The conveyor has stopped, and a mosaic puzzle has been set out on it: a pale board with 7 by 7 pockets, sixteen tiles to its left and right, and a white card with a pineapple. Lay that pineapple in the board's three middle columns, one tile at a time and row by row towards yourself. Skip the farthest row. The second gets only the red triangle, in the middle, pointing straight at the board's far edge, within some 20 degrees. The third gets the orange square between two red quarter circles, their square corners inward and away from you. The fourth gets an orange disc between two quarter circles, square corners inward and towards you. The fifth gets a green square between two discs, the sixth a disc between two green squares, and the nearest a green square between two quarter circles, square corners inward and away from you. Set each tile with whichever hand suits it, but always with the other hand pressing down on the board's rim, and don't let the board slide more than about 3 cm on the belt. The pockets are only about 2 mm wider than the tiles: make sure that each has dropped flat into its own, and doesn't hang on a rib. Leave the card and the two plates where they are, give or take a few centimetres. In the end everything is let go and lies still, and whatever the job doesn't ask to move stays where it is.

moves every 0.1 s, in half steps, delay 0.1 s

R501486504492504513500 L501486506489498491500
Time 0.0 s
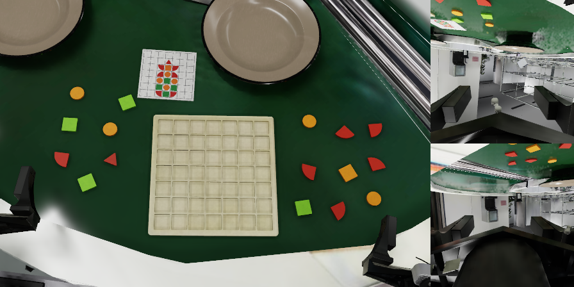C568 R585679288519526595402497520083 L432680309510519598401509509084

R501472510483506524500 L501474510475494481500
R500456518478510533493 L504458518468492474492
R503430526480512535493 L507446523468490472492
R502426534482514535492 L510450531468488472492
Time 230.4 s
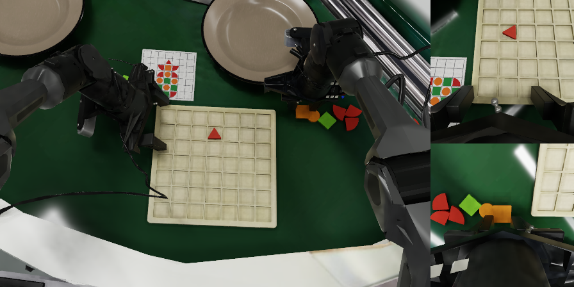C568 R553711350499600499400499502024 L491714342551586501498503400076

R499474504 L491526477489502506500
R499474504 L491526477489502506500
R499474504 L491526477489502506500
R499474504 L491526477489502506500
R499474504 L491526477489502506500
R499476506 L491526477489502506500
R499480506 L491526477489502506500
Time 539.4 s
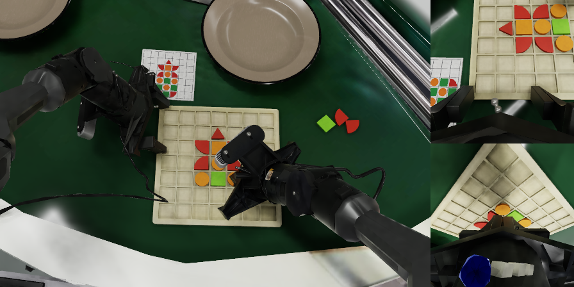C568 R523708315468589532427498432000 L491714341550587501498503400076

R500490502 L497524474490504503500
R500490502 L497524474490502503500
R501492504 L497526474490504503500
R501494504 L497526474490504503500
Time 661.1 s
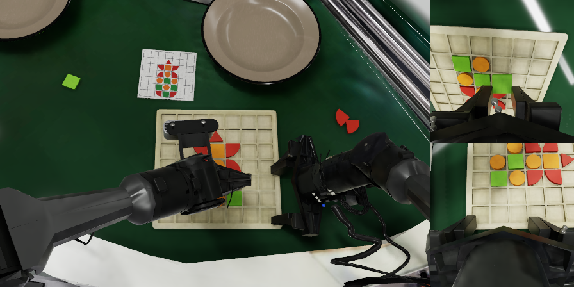C568 R539714309448585503503498600076 L506708313504595530400506496024

R506530481491500495500 L497522504502504514490
R505530479489500495500 L497516504503504510490
R505530479489500495500 L497512504503504508490
R505530479491500495500 L497512504503504508490
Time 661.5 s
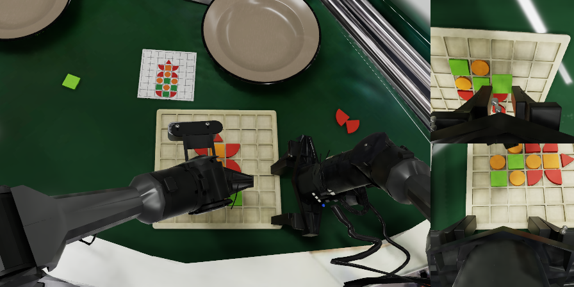C568 R539714309448585503503498600076 L507709313501596529400502495024

R505530479489500495500 L497512504503504508490
R505530479489500495500 L495512505503504508490
R505530479489500495500 L495512505503504508490
R505530479489500495500 L495512505503504508490
R505530479491500495500 L495512505503504508490
R505530479489500495500 L497512504503504508490
R505530479489500495500 L497512504503504506490
R505530479491500495500 L497510504503504506490
R505530479491500495500 L497508504503504504490
R505530479489500495500 L497508504503504504490
R505530479489500495500 L497508504503504504490
R506530481491500495500 L497508504
R505530479489500495500 L497508504
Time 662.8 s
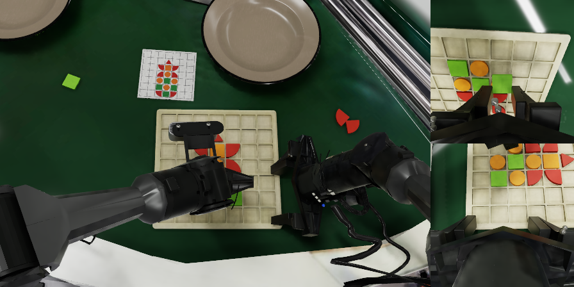C568 R539714309448585503503498600076 L506710313500596529400501496024

R505530479489500495500 L496508503
R505530479491500495500 L498508500
R505530479489500495500 L498506500
R505530479489500495500
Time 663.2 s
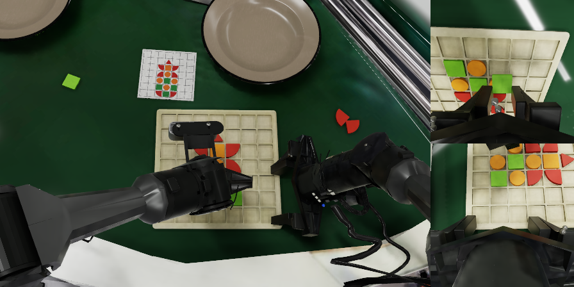C568 R539714309448585503503498600076 L506711313499595530400500497024

R505530479489500495500
R506530481491500495500
R505530479489500495500 L500508498
R505530479489500495500 L500510498498500502490
R505530479489500495500 L502514498
R505530479489500495500 L504514497499500504490
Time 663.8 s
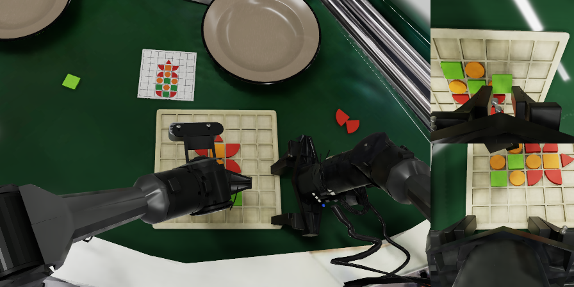C568 R539714309448585503503498600076 L505712313498595530400499497024

R505530479491500495500 L504514497
R505530479491500495500 L502514498499500504490
R505530479489500495500 L502512500
R505530479489500495500 L500516498497500504490
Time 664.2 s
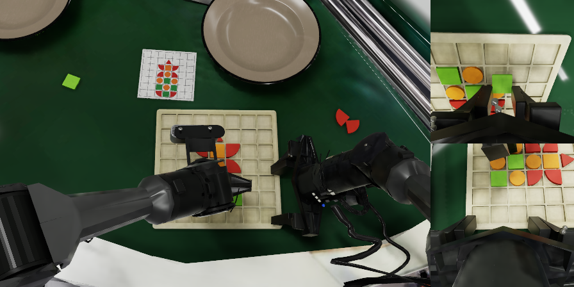C568 R539714309448585503503498600076 L505714313496595529400497497024

R505530479489500495500 L508514497498500502490
R505530479489500495500 L518514496498502500490
R505530479489500495500 L524512495
R505530479489500495500 L527512494500502498490
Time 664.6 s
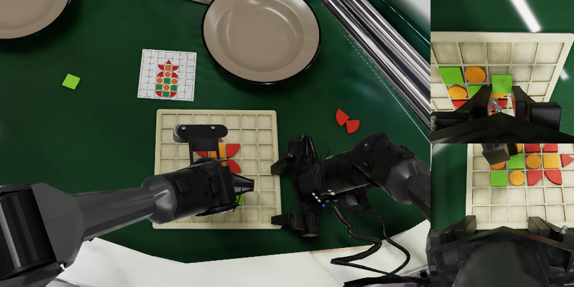C568 R539714309448585503503498600076 L507714313496595530400496498024

R505530479489500495500 L522512481498506500490
R505530479489500495500 L518510467498508500490
R505530479491500495500 L518506469498508498490
R505530479489500495500 L519504473497504496490
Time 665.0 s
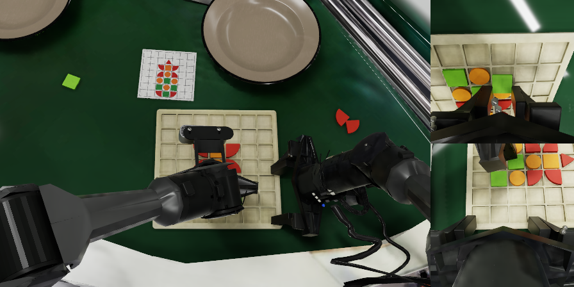C568 R539714309448585503503498600076 L508714313495595531400495501024

R505530479489500495500 L516508470496504497490
R505530479489500495500 L515510462496506499490
R505530479489500495500 L511512458496508499490
R505530479489500495500 L506512455494508499490
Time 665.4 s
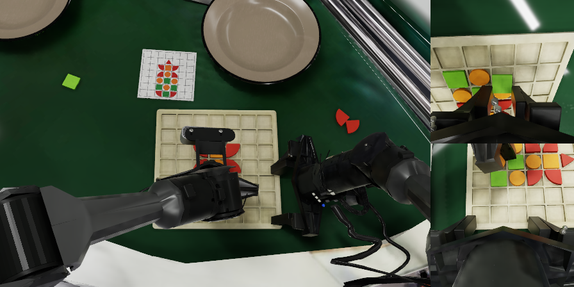C568 R539714309448585503503498600076 L508714313495595532400494502024

R506530481491500495500 L508510457494506499490
R506530481491500495500 L509508459494504499490
R508530481491500495500 L507512463492504499490
R508530481489502495500 L505514463492504501490
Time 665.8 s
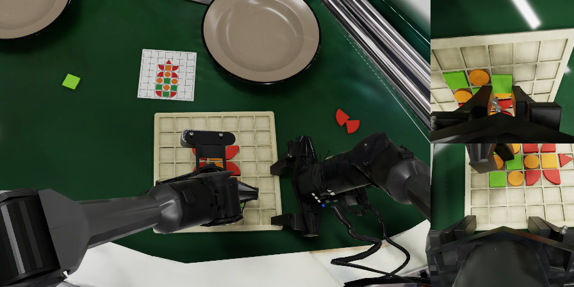C568 R539714309448585502502498600076 L508714312496594533400494503024

R508530481489502495500 L510512468492502499490
R506530481489502495500 L516510472494502497490
R506530481491500495500 L517510474494502497490
R506530481491500495500 L511508476494500497490
R508530481489502495500 L505506479494500497490
R508530481489502495500 L502504482494498497490
R508530481489502495500 L502506482494498497490
R506530481489500495500 L504506481494498497490
R506530481491500495500 L504506481494498497490
R506530481491502495500 L504506481494498499490
R506530481489502495500 L504506481494498499490
R508530483489502495500 L504506481494498499490
R508530481491502495500 L504506481494500497490
R506530481491502495500 L504506481494500497490
R506530481489500495500 L502506484
R508530481489502495500 L504504483
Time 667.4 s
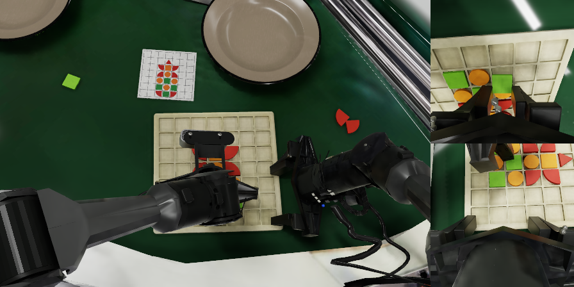C568 R539714309448585502502498600076 L508714311496595532400495502024

R508530481491502495500 L504504483
R506530481491502495500 L502504484
R506530481489502495500 L504504483
R508530481489502495500 L504504483
R508530481489502495500 L506510487
R508530481491502495500 L511514492496498501490
R506530481491502495500 L513510492
R506530481489500495500 L513508492496498497490
R508530481489502495500 L513510488496500497490
R508530481491502495500 L512514484496502499490
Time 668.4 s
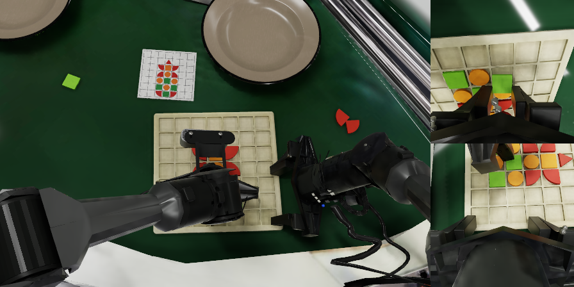C568 R539714309448585502502498600076 L508714311495595531400494502024

R506530481491502495500 L508514481
R506530481489500495500 L505514477496502499490
R508530481489502495500 L507512479
R508530481491502495500 L507510479
R506530481491502495500 L505514479
R506530481489500495500 L505516479
R508530481489502495500 L508514481
R508530481491502495500 L512512484
R506530481491502495500 L509510489496500499490
R506530481489500495500 L503508494
R508530481489502495500 L499508496497498496490
R508530481491502495500 L500506498
R508530481491502495500 L500506498
R508530481489500495500 L500508498
R508530481489500495500 L500506498
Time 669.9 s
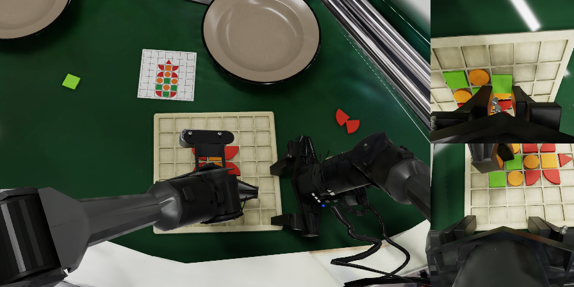C568 R539714309448585502502498600076 L508714311496595531400495502024

R506530481491502495500 L499506496
R506530481491500495500 L499508496
R506530481489500495500 L500508498
R508530481491502495500 L500506498
R506530481491502495500 L499506496
R506530481489500495500 L499506496
R508530481489502495500 L500506498
R508530481491502495500 L499506496
R508530481489502495500 L500506498
R506530481489500495500 L499508496
R506530481491500495500 L500506498498498500514
R506530481489502495500 L500506498500500502509
R508530481489502495500 L500490498502500498500
R508530481491502495500 L502476498501500494500
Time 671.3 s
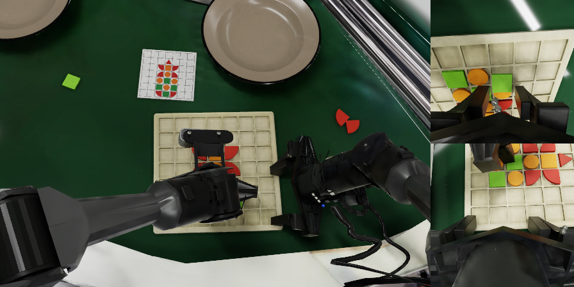C568 R539714309448585502502498600076 L508714312496595531400495501033

R506530481491500495500 L494468497503500492500
R506530481489500495500 L487460496503500492500
R508530481489502495500 L487468496503500494500
R508530481491502495500 L490480497
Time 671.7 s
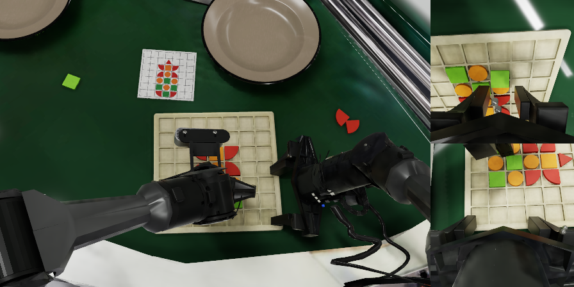C568 R539714309448585502502498600076 L507711311499595531400498502032

R508530481491502495500 L494496499500498500478
R506530481489500495500 L498504502498498502478
R506530481489500495500 L501514504499500504480
R506530481489502495500 L503526504497500506489
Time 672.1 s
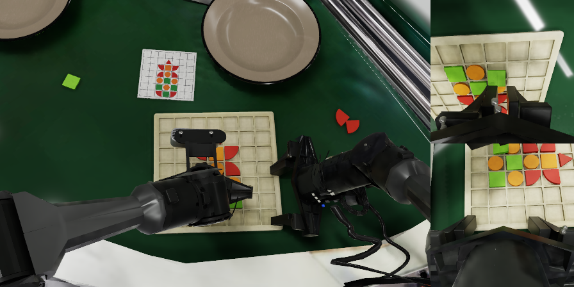C568 R539714309448585502502498600076 L506711310499595531400498502005

R508530481491502495500 L500530502497500508500
R508530481491502495500 L498528502497498506500
R508530481489502495500 L510516497498502502500
R506530481491500495500 L519512489500504502500
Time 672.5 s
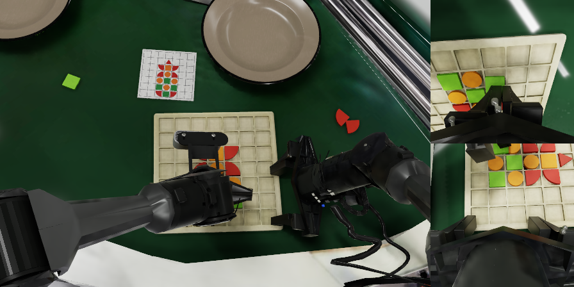C568 R539714309448585502502498600076 L505713310495595530400494502000

R506530481491500495500 L521510491500504500500
R506530481489502495500 L523508493
R508530481489502495500 L516510496
R508530481491502495500 L510512497
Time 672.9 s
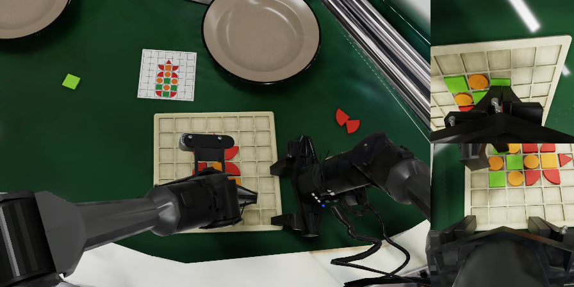C568 R539714309448585502502498600076 L508714309495595530400494504000

R508530481491500495500 L493514493498500502500
R506530481489500495500 L482518486497502506500
R508530481489502495500 L485516482497502504500
R508530481491502495500 L487514478497504504500
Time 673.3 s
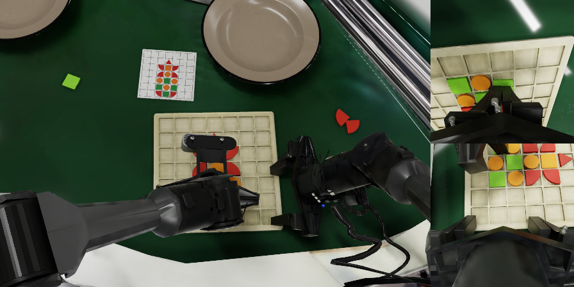C568 R539714309448585502502498600076 L508714309496595531400495505000

R506530481491500495500 L487516480497504506500
R506530481489500495500 L486518484497502506500
R508530481489502495500 L486514488497500506500
R508530481491502495500 L489510489
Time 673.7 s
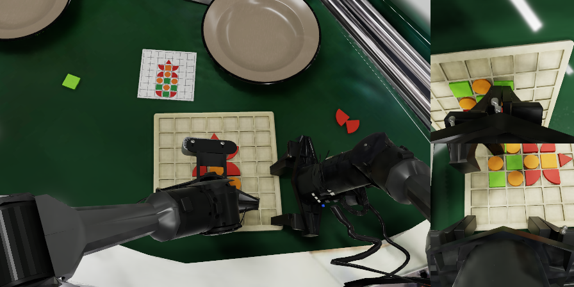C568 R539714309448585502502498600076 L508714308497595531400495506000

R506530481491500495500 L487496496500498500500
R506530481489500495500 L488482500501496496500
R508530481489502495500 L488470500501496494500
R508530481491502495500 L492458501503496490500
R506530481491500495500 L496456503505498489500
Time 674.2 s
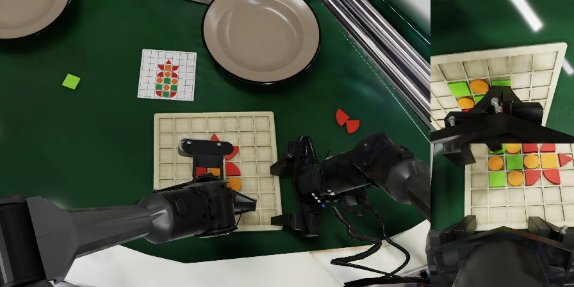C568 R539714309448585502502498600076 L507712307499595531400496507000

R506530481489500495500 L496460503505498489500
R508530481489502495500 L496474503503498494500
R508530481491502495500 L497484504
R506530481491502495500 L497490504
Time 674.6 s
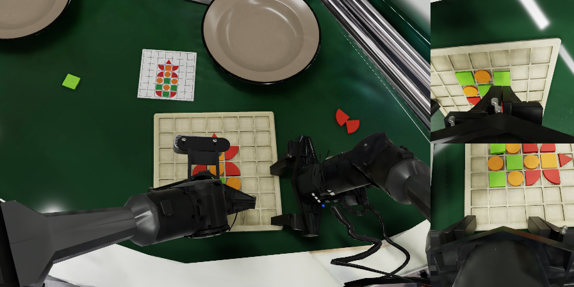C568 R539714309448585502502498600076 L507707307503595532400501507000

R506530481489500495500 L497492504
R508530481489502495500 L497492504
R508530481491502495500 L497492506
R506530481491500495500 L497492506
R506530481489500495500 L499492504
R508530481489502495500 L499492504
R508530481491502495500 L499492504
R506530481491502495500 L499492506
R506530481489500495500 L499492506
R508530481489502495500 L499492504
R508530483491502495500 L499492504
R504520487494500497500 L477490525498500502514
R501510494498500498500 L456486546497502508507
R500502498500500500500 L443484560495504511500
R500492498502500500500 L435484561494504513500
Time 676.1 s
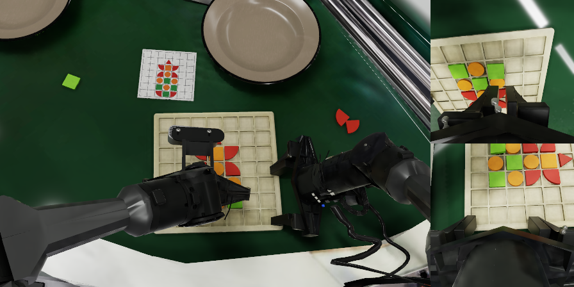C568 R539714309448585502502498600076 L504706311502595531400500507006

R499482496506498499500 L433486561491504511505
R497476496508498501500 L437484559491504509505
R499476492508498501500 L439484561491506507508
R499478490506498501500 L442482562491506507506
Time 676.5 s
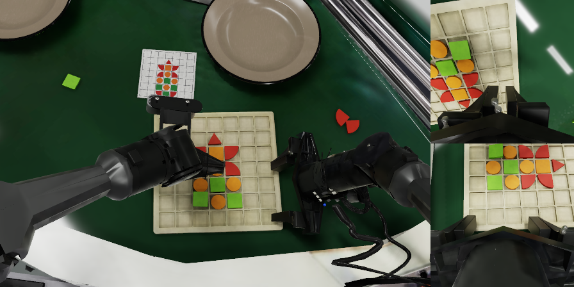C568 R539710310448585506502494600076 L493705321496596527401493510010

R499480490506498501500 L444482562493506505500
R498480518 L442484562492506503506
R498480545502498500500 L442488562490504503505
R498478563502498500500 L443490560490504503500
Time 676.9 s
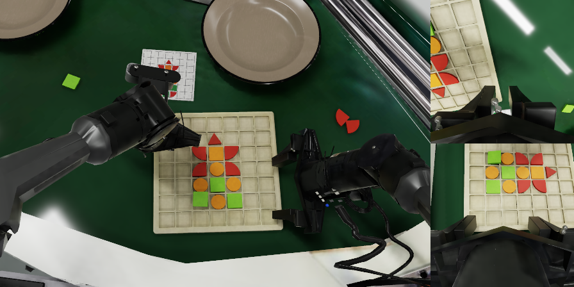C568 R538706312447584510501489599076 L483702331495597523401491514018

R501486570500498500500 L441494560490506503506
R502492572498496498500 L441496560490508501506
R503494570 L443496560490508499500
R502496572498498498500 L443496560492508497505
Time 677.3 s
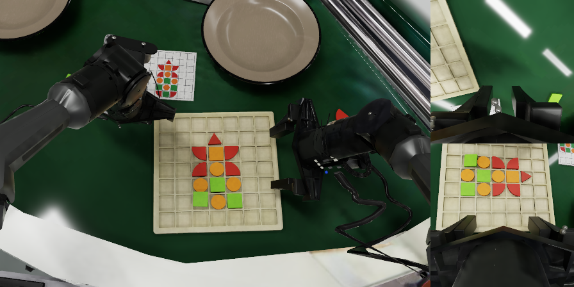C568 R538704324447584510499488599076 L473701341494598518402490518024

R502500574497498496500 L442498562492510497505
R504502574 L443498560494510497500
R504508548496498499500 L443496560493510495505
R505512522496500499500 L445496560495512495505
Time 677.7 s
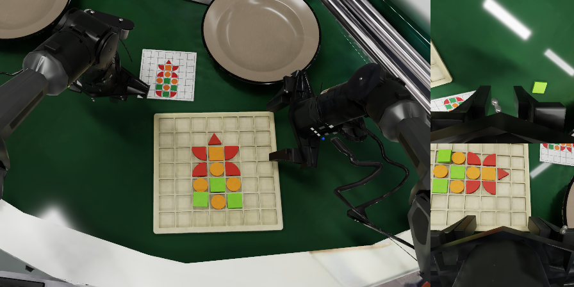C568 R537705336448585508497489599076 L463702351495599514403492525030

R503514506494500499500 L449494557497512494500
R503506504 L467494541499508494500
R503498504 L474494534499506494506
R503492504 L478494531499506494506
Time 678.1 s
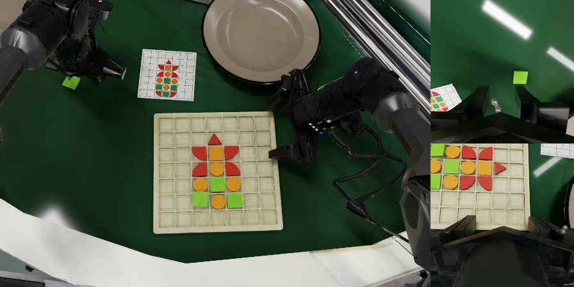C568 R538709338449586505496492600076 L454702359497599511405493531035

R503490504 L480492531501506494500
R503490504 L479492527501504494500
R503490504 L485490522501504494500
R502490502 L488490520501502494500
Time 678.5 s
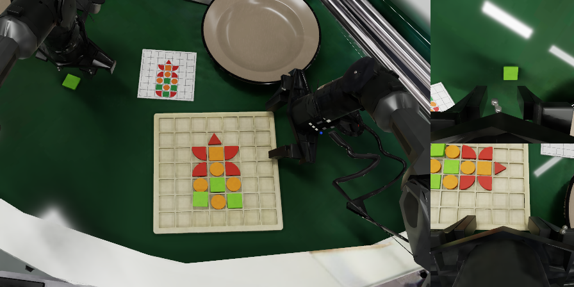C568 R538709338449586505496493600076 L451703363498599510406495535039

R502492502 L492490517503502494500
R500492502 L492488517503502494500
R500492502 L492488517503502494500
R500494502 L492488517501500494500
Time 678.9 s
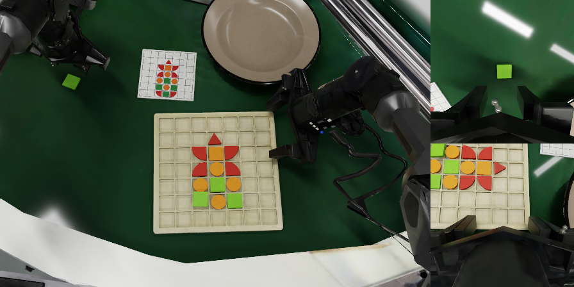C568 R538709338449586504497493600076 L448703365499599510407495538039

R500494500 L498488512501498494500
R500494502 L501488508503498494500
R500494502 L505488505503498494500
R500494500 L505488505503498494500
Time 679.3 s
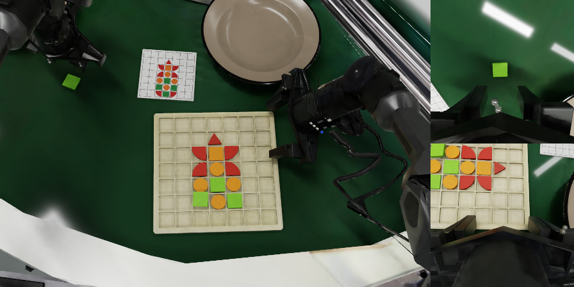C568 R538708338449586504497493600076 L447703366499600510408496538039

R500494502 L505486505503498494500
R500494502 L505486505503496494500
R500494502 L505488505503496496500
R500494502 L505488505503496496500
R500494500 L505486505503496494500
R500494502 L503486506503496494500
R500494500 L503488506503496496500
R500494500 L505486505503496496500
R500494500 L505486505503496496500
R500494502 L503488506503496494500
R500496500 L503488506503496494500
L505488505503496496500
L505486505503496496500
R500508500498500500500 L505510505497496496500
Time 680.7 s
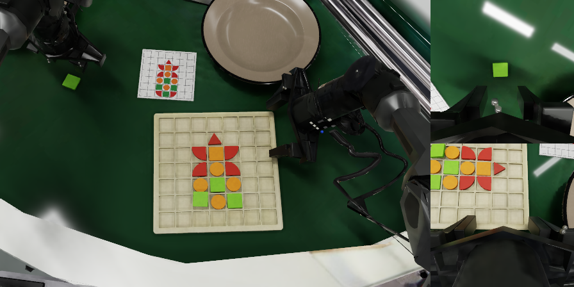C568 R538708338449586505497492600076 L447703366500600509408496539039

R500520500496500501500 L505534505492496497500
R500530500492500499500 L507550505488498498500
R500538500492500499500 L507550505488498498500
R500530500494500499500 L507530505494496497500
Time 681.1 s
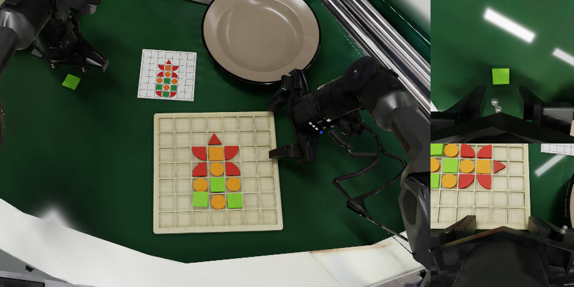C568 R538710338449586503497494600076 L447711366499600503408497539039

R499526494494500499500 L507516507
R501526492492500499500 L507506507499496496500
R501526492492500499500 L505510505497496496500
R499524492494500499500 L504512503
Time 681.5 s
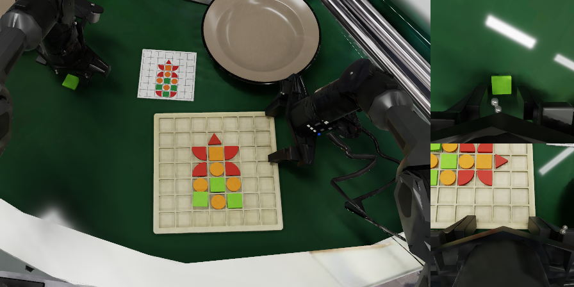C568 R538713337449586500497498600076 L447716366498600499408498539039

R499522492 L504510501497496496500
R501526490494500499500 L504512499497496496500
R500532486492500499500 L504516497496496497500
R500532486492498499500 L503518496496496497473
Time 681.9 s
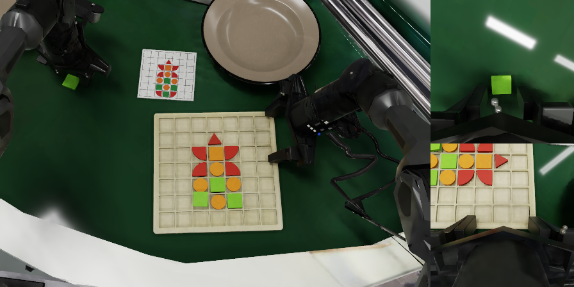C568 R538714337449586500497498600076 L447716366498600498408498539039

R500530488492498499500 L503518494496496497473
R500530488492498499500 L501518494496496497486
R500530488492498499500 L499520494496498499489
R500530486494498499500 L499524492496498499489
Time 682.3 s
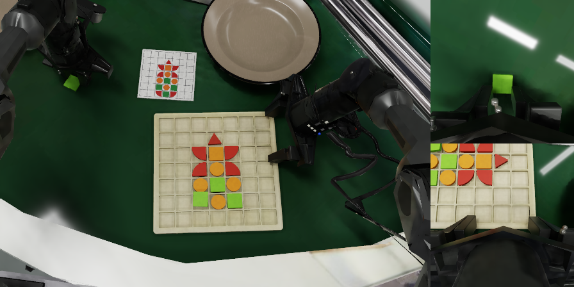C568 R538714337449586500497498600076 L448717366499600498408500539024

R500530486494498499500 L497530490494498499489
R500530486492498499500 L497528490494496499490
R500530488494498499500 L499528490494496499490
R500530486494498499500 L499528490494496499490
R500530486494498499500 L499528490494496499490
R500530488494498499500 L497528490494496499490
R500530486494498499500 L497528490494496499490
R500530486494498499500 L497528490494496499490
R500530486494498499500 L499528490494496499490
R500530486494498499500 L499528490494496499490
R500530486494498499500 L499528490494496499490
R500528488494500497500 L497528490494496499490
R500528488494498497500 L497528490494496499490
R500530488494500497500 L497528490494496499490
R500532486492500497500 L499498496500498498490
R500534484492500497500 L500470500506500499490
R500534484492500497500 L500462500508500499490
R500534484492500497500 L498454498510500497490
R500534484492500497500 L530450498511482494490
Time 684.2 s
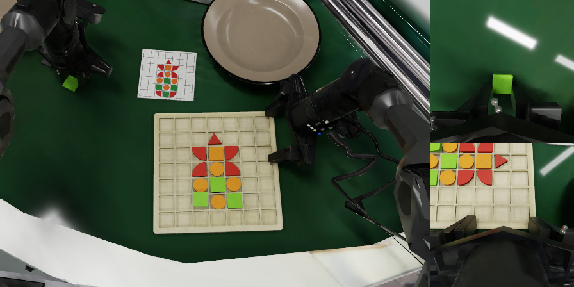C568 R538714337449586500497498600076 L448716365498600499408499539024

R500534484492500497500 L558452496511466492490
R500534484492500497500 L554462497509470493490
R500534484492500497500 L558468498507470491490
R500534484492500497500 L555468501507468491490
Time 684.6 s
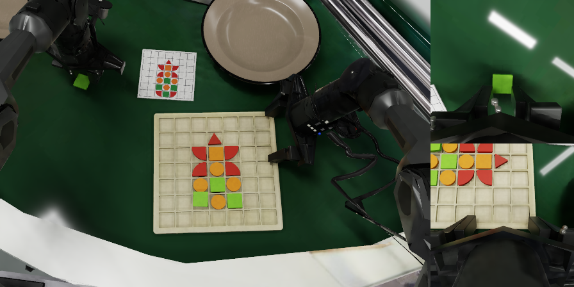C568 R538714337449586500497498600076 L454712364499600502404498528024

R500534484492500497500 L557470501507466491490
R500534484492498497500 L542474498505476491490
R500534484492500497500 L538478497503478492490
R500534484492500497500 L534480498503480492490
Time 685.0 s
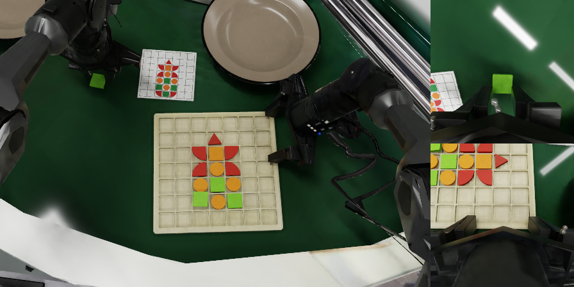C568 R538714337449586500497498600076 L461710364499600504401499514024

R500534486492500497500 L534482499503480492490
R500534484492500497500 L532484500501484494490
R500534484492500497500 L530484500501484494490
R500534484492500497500 L528486498501486494490
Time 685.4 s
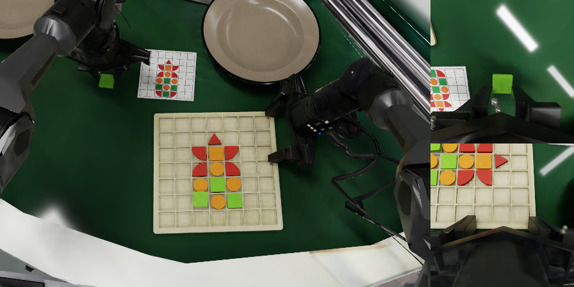C568 R538714337449586500497498600076 L465710364500600505400499506024

R500534484492500497500 L528486496501486494490
R500534484492500497500 L526486499501486494490
R500534486492500497500 L520486499501490494490
R500534484492500497500 L514484500501492494490
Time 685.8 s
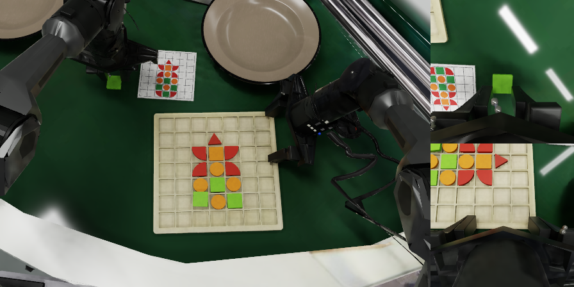C568 R538714337449586500497498600076 L468710363500600505400500500024

R500534484492500497500 L510484501501496494490
R500534484492500497500 L510484501501496494490
R500534486492500497500 L510484501501496494490
R500534484492498497500 L510484501501496494490
R500534484492500497500 L510484501501496494490
R500534484492500497500 L510484501501496496490
R500534484492500497500 L508484501
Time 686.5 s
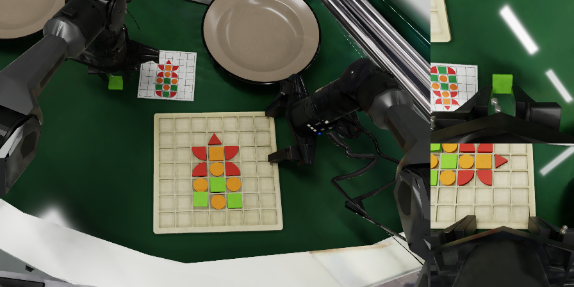C568 R538714337449586500497498600076 L468710363500600505400500498024

R500534484492500497500 L506486501
R500534484492500497500 L506488501
R500534484492500497500 L506488501
R500534484492500497500 L506488501
R500534484492500497500 L506488499
R500534484492500497500 L506490499
R500534484492500497500 L506490499
R500534484492498497500 L506490499
R500534484492498497500 L506490499
R500534484492500497500 L506490499
R500534484492500497500 L506490499
